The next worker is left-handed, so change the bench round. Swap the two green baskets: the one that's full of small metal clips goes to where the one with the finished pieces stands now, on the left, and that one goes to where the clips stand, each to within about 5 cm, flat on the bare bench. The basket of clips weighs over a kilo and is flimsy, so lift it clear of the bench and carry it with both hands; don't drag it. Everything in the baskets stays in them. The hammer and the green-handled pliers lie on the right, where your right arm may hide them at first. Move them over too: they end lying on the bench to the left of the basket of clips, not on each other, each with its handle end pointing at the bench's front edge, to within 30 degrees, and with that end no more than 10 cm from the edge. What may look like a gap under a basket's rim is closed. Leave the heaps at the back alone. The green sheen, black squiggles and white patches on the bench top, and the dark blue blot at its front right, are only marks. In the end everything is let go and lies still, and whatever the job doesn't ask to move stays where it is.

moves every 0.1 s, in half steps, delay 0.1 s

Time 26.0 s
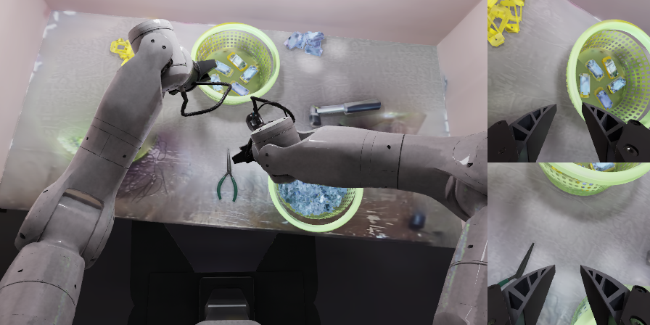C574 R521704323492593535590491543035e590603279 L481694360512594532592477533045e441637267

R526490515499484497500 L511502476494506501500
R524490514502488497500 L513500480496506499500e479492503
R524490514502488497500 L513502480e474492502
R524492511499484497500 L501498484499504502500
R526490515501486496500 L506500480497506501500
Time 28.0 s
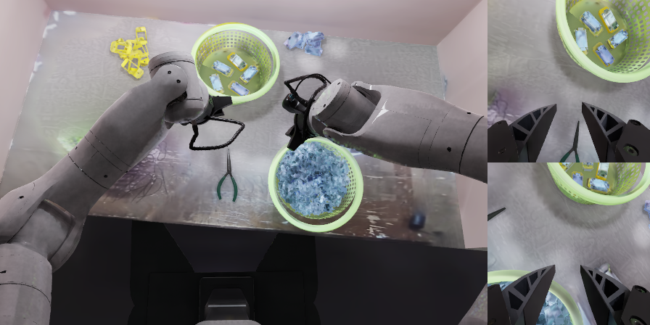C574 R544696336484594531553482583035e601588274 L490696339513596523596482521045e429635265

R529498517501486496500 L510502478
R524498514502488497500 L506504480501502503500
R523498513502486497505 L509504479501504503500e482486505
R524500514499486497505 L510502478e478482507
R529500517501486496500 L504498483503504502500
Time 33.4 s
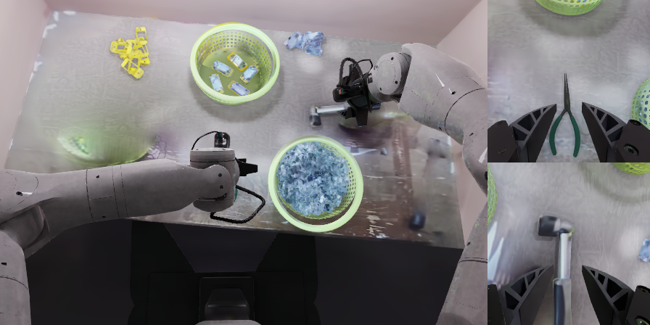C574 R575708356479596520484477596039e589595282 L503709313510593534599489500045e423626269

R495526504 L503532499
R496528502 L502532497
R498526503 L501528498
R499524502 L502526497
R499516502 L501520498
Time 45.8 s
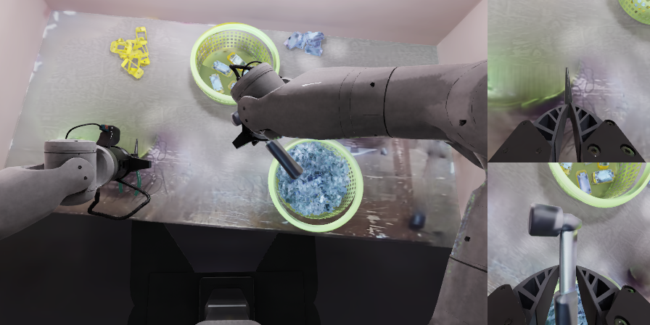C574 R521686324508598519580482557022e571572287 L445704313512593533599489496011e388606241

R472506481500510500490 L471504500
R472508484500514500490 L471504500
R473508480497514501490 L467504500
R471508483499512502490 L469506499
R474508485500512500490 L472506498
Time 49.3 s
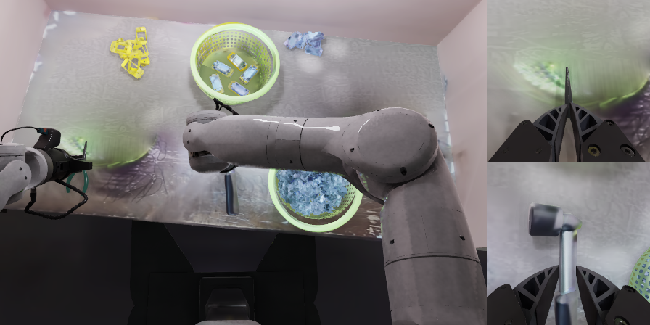C574 R504713313516598512598483507022e557608288 L411714314512593534599489495011e384603233

R494512494 L495512497
R496510495e499516494 L498512496
R496512495e499516494 L499514497
R496512495 L499514497
R498506496 L499510497
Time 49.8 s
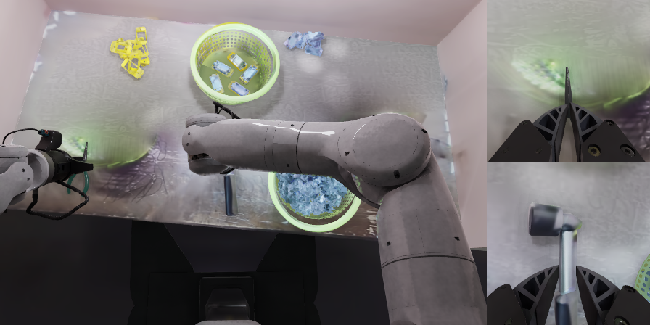C574 R503716313517598512598483506022e556610287 L411716314512593534599489495011e385604233

R496502495 L499504497
R494502494 L499504497
R494502494 L498504496
R494502494 L498502496
R497500498 L498502499
hold
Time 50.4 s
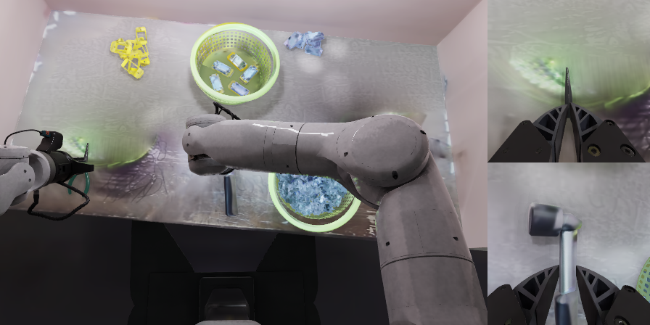C574 R503716313517598512598483506022e556610287 L411717314512594533599489495011e385604234

hold
hold
hold
R498500499500500500521 L501500498500502500533
R498500499500500500521 L500500500500502500533
R500500500500500500517 L498500499500500500524
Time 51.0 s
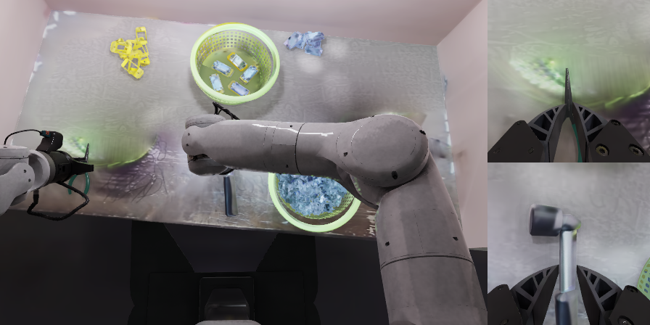C574 R503716313516598512598483506032e556610287 L411717314512593533599489494028e385604233

L498500499500500500506
hold
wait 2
R503490499 L504488501
R503478499 L508478498
R502472501 L512470500
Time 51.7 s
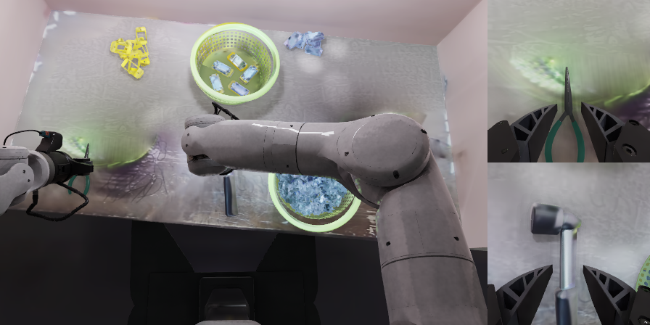C574 R503714312517598512598483506042e557609287 L412715314512594533599489494043e384603233

R501484503 L506480502
R503486502 L511484502
R507480500 L518482498
R507476500501502503500 L524478499
R506478499 L523478498499498497500
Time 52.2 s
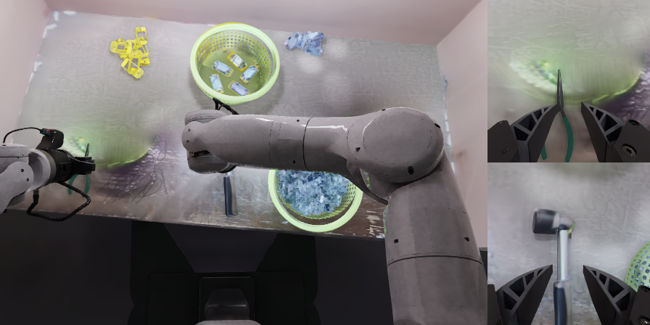C574 R504709312516598512598483506042e559606288 L415711313512594533599490494043e384601232

R506480502 L520480499
R506480502 L520482499
R507480500502502501500 L524482499
R508478498502502504500 L527482499
R508478498 L528482497
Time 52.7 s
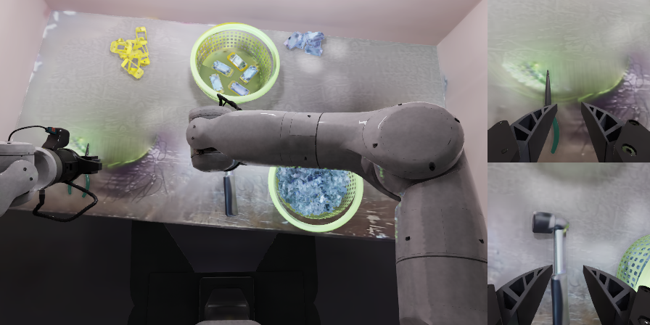C574 R505705312515598512599485505042e563603288 L420707312512594533599489495043e383600231

R509480501 L524486497
R507482500502502501500 L523488498499500497500
R510480499502502504500 L526488498
R513480499 L528486497
R513480499 L533488498501500498500
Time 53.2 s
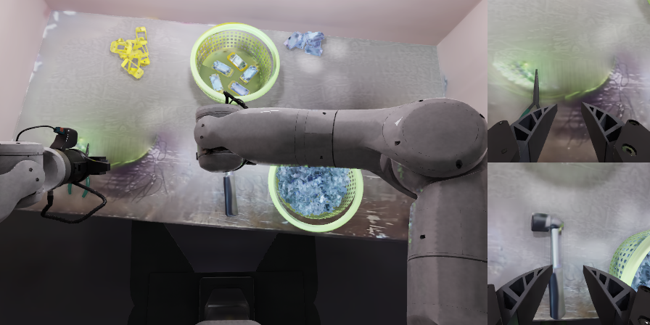C574 R507700311513598513599487505042e567600288 L426704311513594532599488496043e383600231

R510482499501502503500 L529488500
R511482498 L529490500
R516484498502502504500 L530492498501498498500
R516484498 L533492498
R517484499502502504500 L534492496499500497500
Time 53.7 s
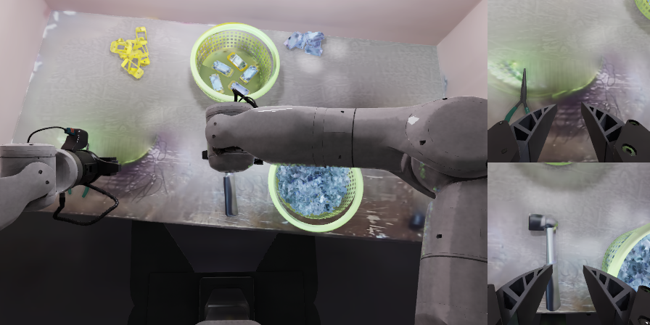C574 R511695310510598514599489504042e574597287 L433702310513594533599487497043e384601232

R513484499 L530492498
R516488498502502504500 L530494498
R517488497 L530494498502500497500
R521490497502502504500 L534494496
R521490497 L532496495
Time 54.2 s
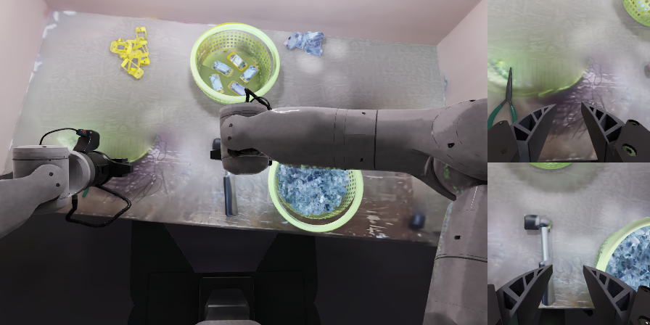C574 R514692309508599515600492503042e579595286 L439700309514593533599486497043e384602233

R519492496502502504500 L532496495e505518503
R518494498 L529496495499500497500e506518502
R522496495502502504500 L531500489
R524496497 L534498491
R525496495503502502500 L535496494499498497500
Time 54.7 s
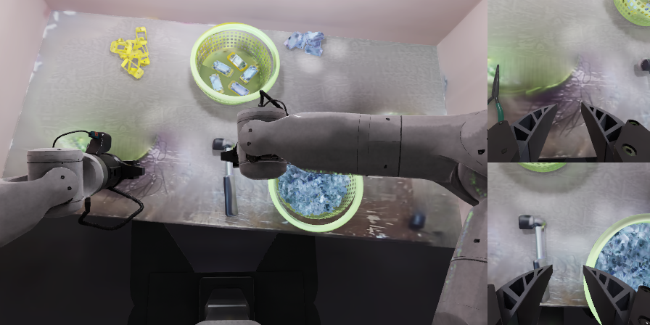C574 R519691308505598517600495501042e586594283 L446699307515593533599485498043e385605234

R519496496 L531496496
R520498494501502503500 L529496495
R521498497 L532494495
R524498497502502504500 L535494494
R522498495 L534496496499500497500
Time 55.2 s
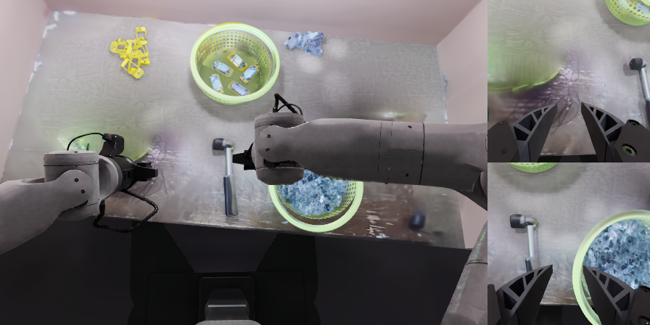C574 R524690307503598518600497500042e592593280 L453699306515593533599485499043e387608237

R522498495 L529496495
R519498496501502503496 L529496495
R520500494 L532496495
R525502495502502504500 L535496494499500497500
R522500495 L535494494
